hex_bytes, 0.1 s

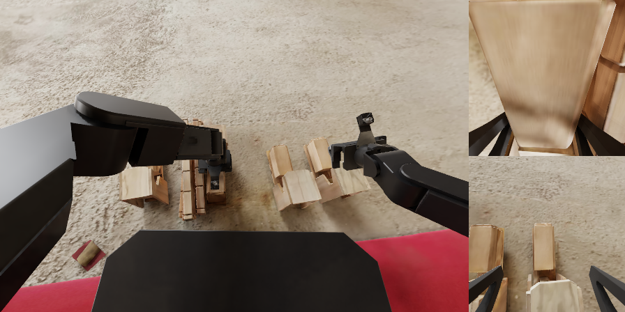R 334 513 317, 1 71 70, 98 -14 13, 94. L -58 680 319, -1 100 0, -100 -1 -6, 63. Base. Camera 762, 1 87 49, 100 -1 0

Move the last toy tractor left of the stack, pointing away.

8008008008008008000D881C8108077EC8067FBC87800800800
